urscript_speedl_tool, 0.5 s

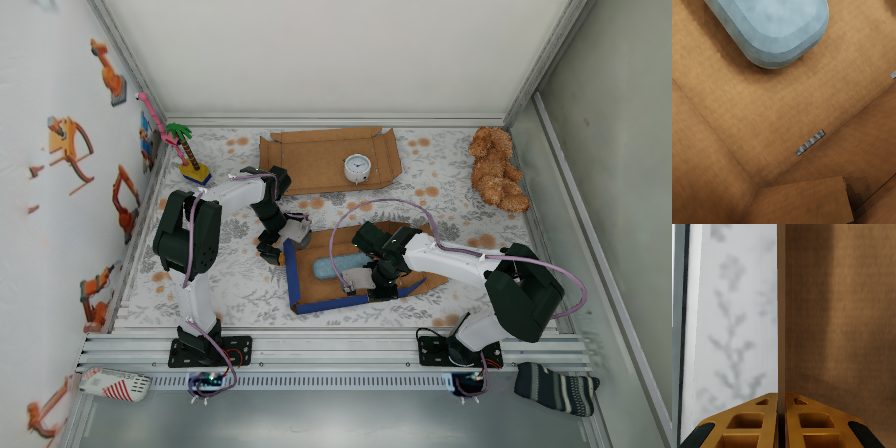R 94 897 310, -22 97 -13, -17 10 98, 2. L -119 904 445, 35 88 -30, -47 -12 -88, 93. Camera 946, 0 87 50, 100 0 0

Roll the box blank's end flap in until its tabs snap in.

speedl(in_tool([0.000, 0.000, 0.000, 0.00, 0.00, 0.00]), a=5) # right
rq_move(255) # right
speedl(in_tool([0.001, 0.000, -0.001, 0.00, 0.00, 0.01]), a=5) # left
rq_move(2) # left
